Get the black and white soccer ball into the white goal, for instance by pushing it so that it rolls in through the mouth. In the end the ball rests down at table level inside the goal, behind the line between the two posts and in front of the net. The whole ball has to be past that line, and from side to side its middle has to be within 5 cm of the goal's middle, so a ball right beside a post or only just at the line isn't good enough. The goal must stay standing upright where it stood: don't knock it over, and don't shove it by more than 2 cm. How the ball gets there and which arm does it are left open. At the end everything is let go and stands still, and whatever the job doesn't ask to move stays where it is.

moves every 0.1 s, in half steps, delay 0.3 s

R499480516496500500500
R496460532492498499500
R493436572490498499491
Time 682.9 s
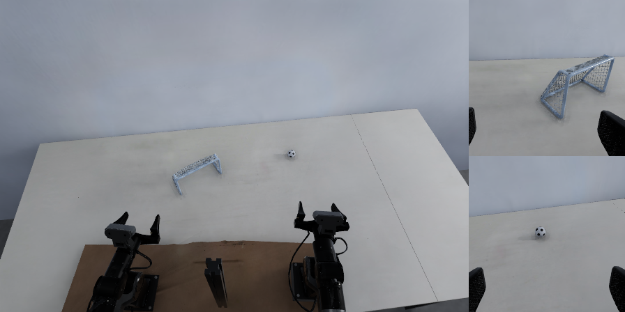C556 R566713350504527596600504495100 L424718343512524596599498488100

R491418604490496499491
R492432634490496497489
R491452650490496497494
R492488656490496497492
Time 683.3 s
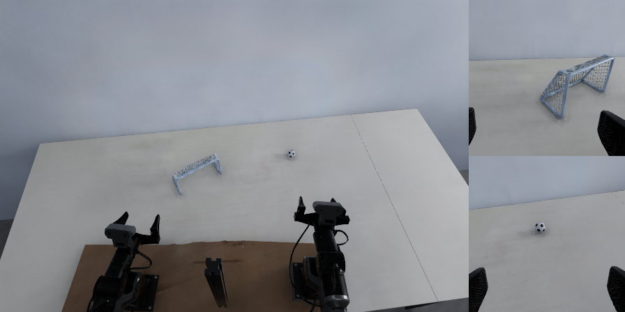C556 R565708357503537593600504495092 L424718343512524596599498488100

R492510658492496497495
R492536652492496497493
R493552646492496497495
R493570636494496498493
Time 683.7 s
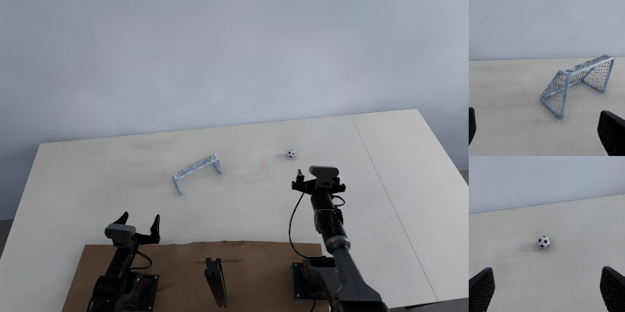C556 R565706381502546589600504496083 L424718343512524596599498488100

R492582628494496496495
R493596616494496496494
R493604608494496496500
R494608592496498496495
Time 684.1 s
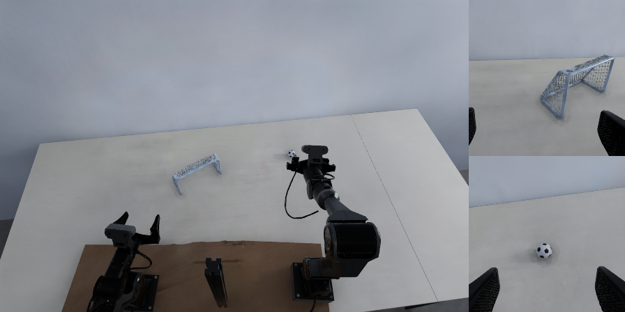C556 R564719403501554584600503497074 L424718343512524596599498488100

R495610580496498496500
R496592560
R497572546500498498500
R496536530
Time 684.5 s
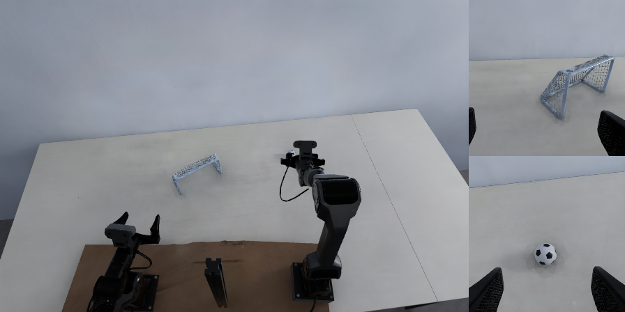C556 R563740417501560580600501498069 L424718343512524596599498488100

R497510522
R497494516506498498500
R497490514506498498500
R497492512506498498500
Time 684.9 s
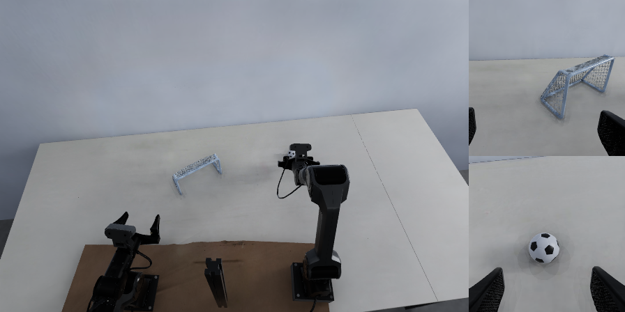C556 R563750421501562579600501498069 L424718343512524596599498488100

R497492512
R497494510
R498496506
hold
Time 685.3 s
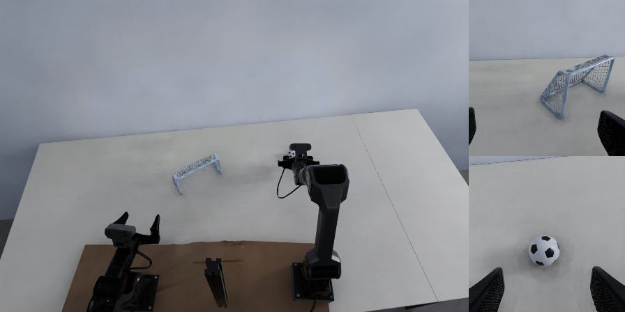C556 R563749422501560580600501498069 L424718343512524596599498488100

hold
hold
R499514516
R498528532
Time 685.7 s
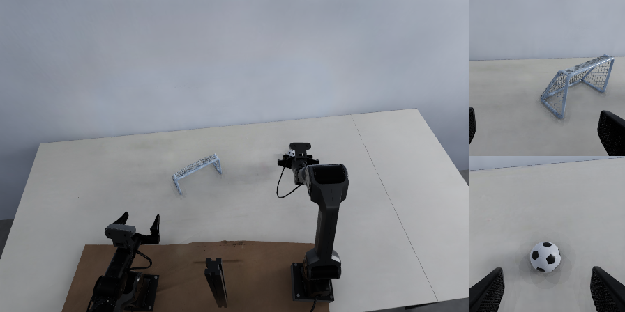C556 R562749422501559580600500499069 L424718343512524596599498488100

R497540548
R497546554
R499538546
R500530536
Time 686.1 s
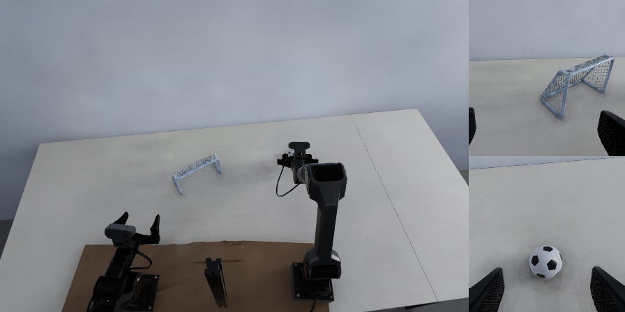C556 R562753427500559580600500499069 L424718343512524596599498488100

R501518518
R502510506
R502506498
R502506496
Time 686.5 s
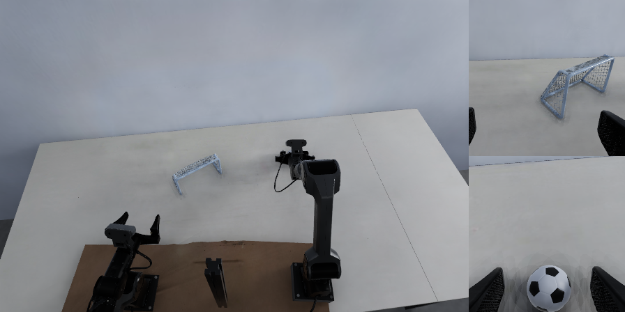C556 R562758434500558581600500500069 L424718343512524596599498488100

R502506496
R502506496
R502504496
hold
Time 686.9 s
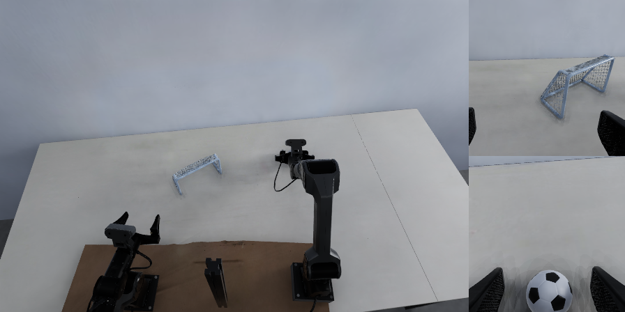C556 R562758434500558581600500500069 L424718343512524596599498488100

hold
hold
hold
R500500500500500500460
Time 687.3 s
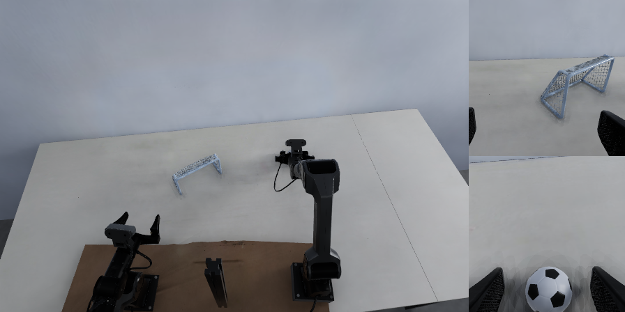C556 R562759434500559580600500500069 L424718343512524596599498488100

R500500500500500500460
R500500500500500500471
R500500500500500500490
R500500500500500500491
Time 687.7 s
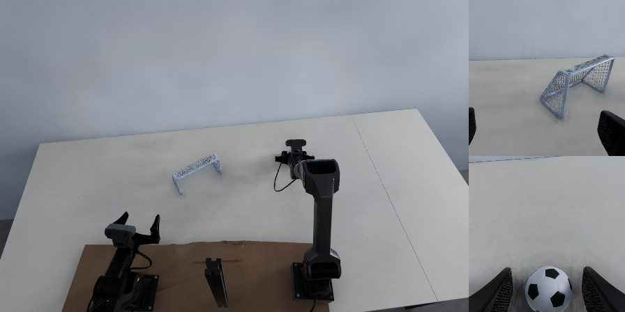C556 R562759434500559580600500500035 L424718343512524596599498488100

R500500500500500500491
R500500500500500500491
R490482493
R479464487
R446452469502494502490
R417446455504488500490
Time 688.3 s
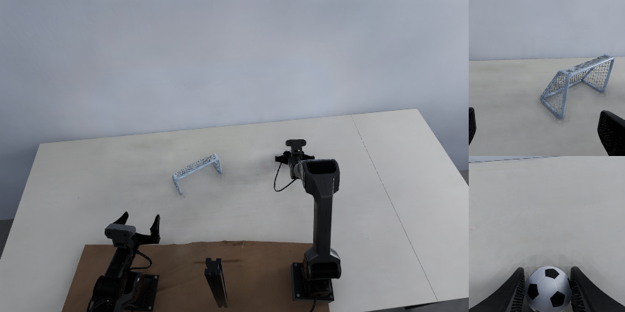C556 R562759434500560580600500499034 L424718343512524596599498488100

R388454439506482500490
R374462430508480501490
R372468428512478503490
R374472430514476503490
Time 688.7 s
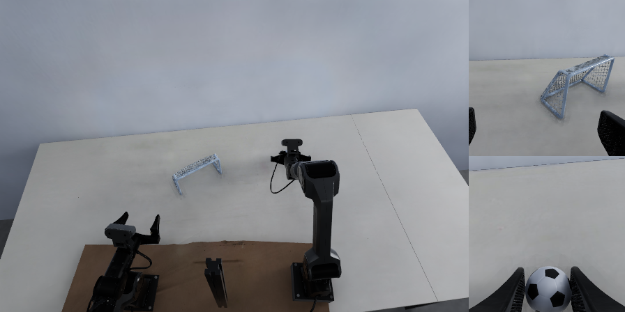C556 R551752427496560580600501504034 L424718343512524596599498488100

R374474430516474503490
R374476430516474503490
R374480430516474503490
R374484430516474503490
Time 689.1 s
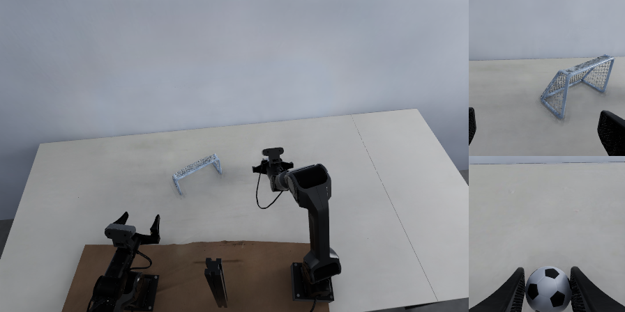C556 R529750415484557581598502518034 L424718343512524596599498488100

R374488428516474503490
R374492428516476503490
R376500428514476501490
R378508428512478501490
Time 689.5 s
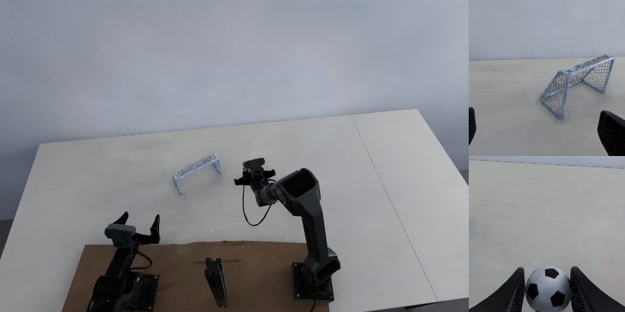C556 R508748403471551581595503533034 L424718343512524596599498488100

R384510437510480501490
R385508447512484503490
R406504462510488503490
R426504471510492503490
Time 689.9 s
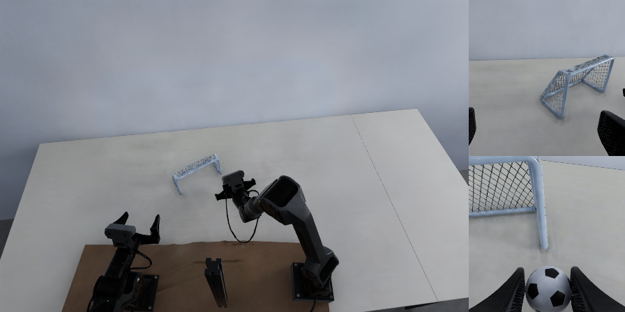C556 R487750391459547578589501545034 L424718343512524596599498488100

R457498485506496502490
R480494497506498500490
R494492504
R498494504
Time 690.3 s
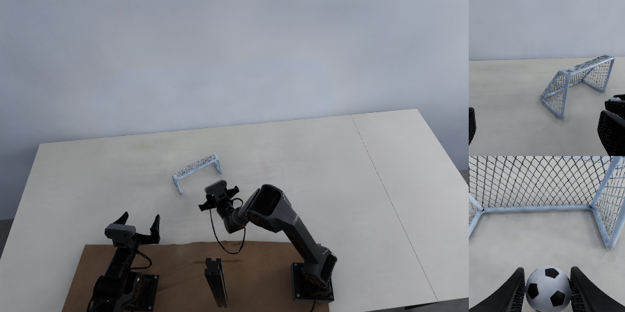C556 R473752384454545577586501551034 L424718343512524596599498488100

R498494504
R498494502
R498494504
R498494502
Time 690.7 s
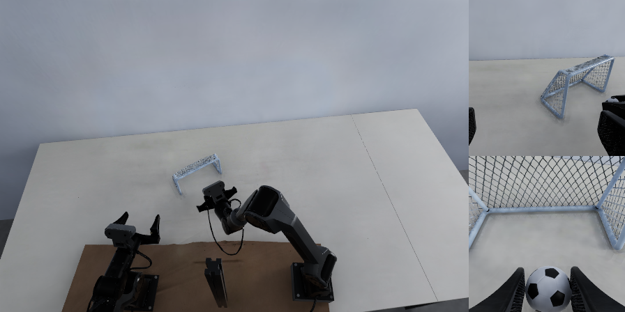C556 R473752384454545577586501551034 L424718343512524596599498488100

R498496502
hold
hold
hold
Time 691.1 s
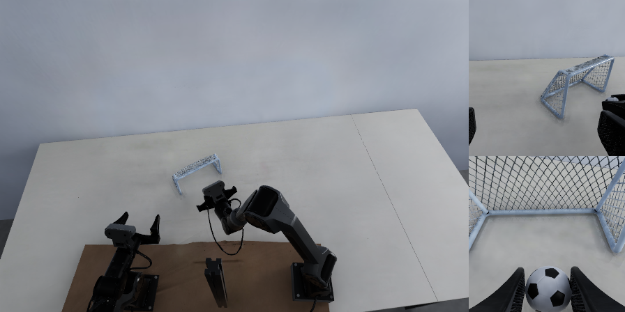C556 R473751385454543578586500551034 L424718343512524596599498488100

R487500513
R476500529502500502490
R461504548504500502490
R456512559502500502490
R452520567502498500490
R452524569502498500490
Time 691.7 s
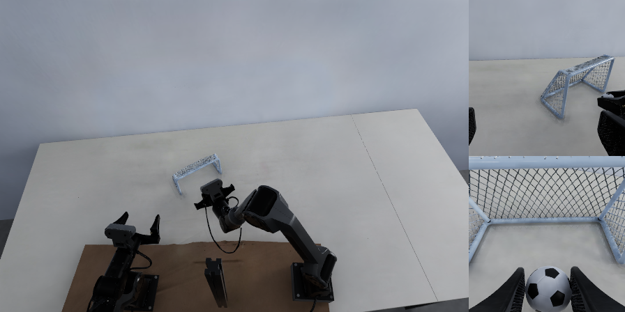C556 R469750389453540579586500551034 L424718343512524596599498488100

R458528561502498500490
R465530552
R476530537500498498490
R484528525
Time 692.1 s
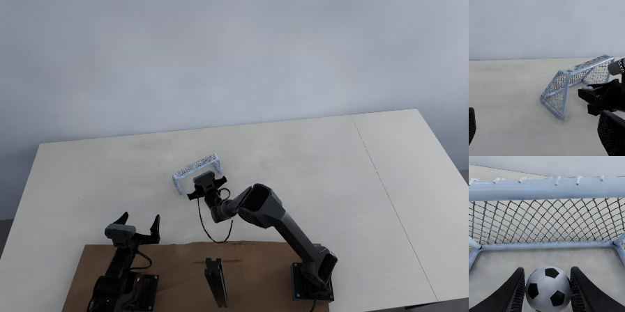C556 R461753401453536580586501550034 L424718343512524596599498488100

R493520512
R498514504
R498508502
R498504500
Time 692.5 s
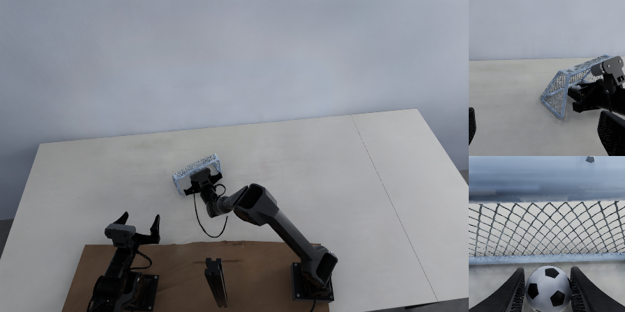C556 R457757406453535581586500550034 L424718343512524596599498488100

R500504500
R500504500
hold
hold
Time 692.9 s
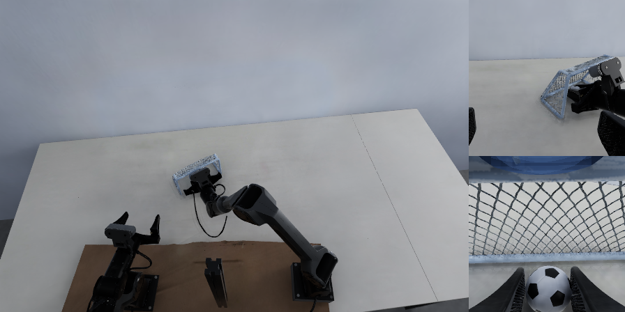C556 R457758406453536580586500551034 L424718343512524596599498488100

hold
hold
R500500500498500500525
R500500500500500500525
R500500500500500500517
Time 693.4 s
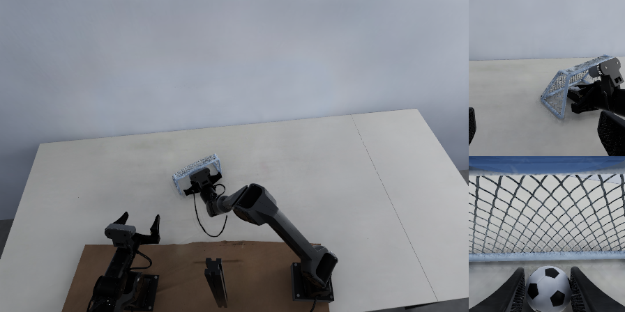C556 R457758406453536580586500551034 L424718343512524596599498488100

hold
hold
hold
hold
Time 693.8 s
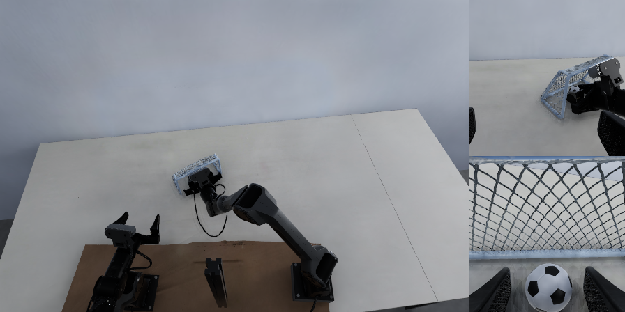C556 R457758406453537580586500551057 L424718343512524596599498488100

R511492481
R522486461
R540472434
R547458417
R548444407
R550436409
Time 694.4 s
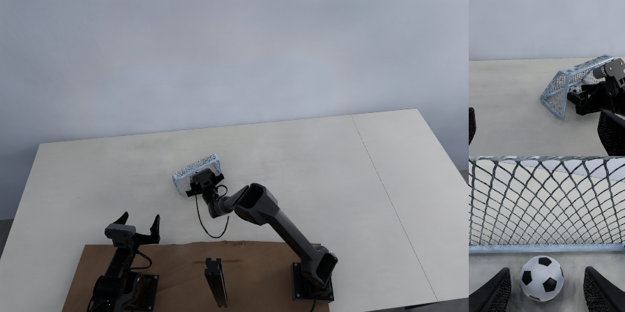C556 R461757402454538580586498551057 L424718343512524596599498488100

R545440425500502506500
R540448440500504506500
R526468466500504504500
R517484483
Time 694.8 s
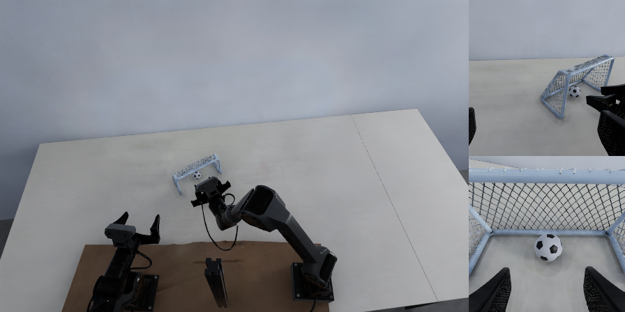C556 R468747387452537579585498553057 L424718343512524596599498488100

R510496493
R510500497
R508500497
R508500497
